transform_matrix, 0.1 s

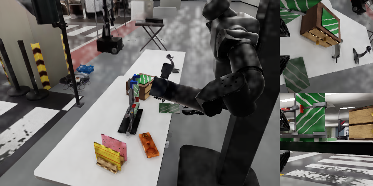R 151 -150 2, 96 27 0, 0 0 -100, 32. L 322 92 277, 13 -85 -51, -97 1 -26, 31. Camera 221 1039 797, 19 -85 -50, -98 -21 0
right matrix: 0.274 -0.003 0.962 0.151 -0.962 -0.002 0.274 -0.150 0.001 -1.000 -0.004 0.002; gripper: 0.032
left matrix: -0.221 -0.967 0.129 0.322 -0.523 0.006 -0.852 0.092 0.823 -0.256 -0.507 0.277; gripper: 0.031

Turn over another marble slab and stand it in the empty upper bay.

right matrix: 0.287 -0.001 0.958 0.152 -0.958 -0.006 0.287 -0.148 0.005 -1.000 -0.003 0.002; gripper: 0.030
left matrix: -0.221 -0.967 0.130 0.322 -0.524 0.005 -0.852 0.092 0.823 -0.256 -0.507 0.276; gripper: 0.032
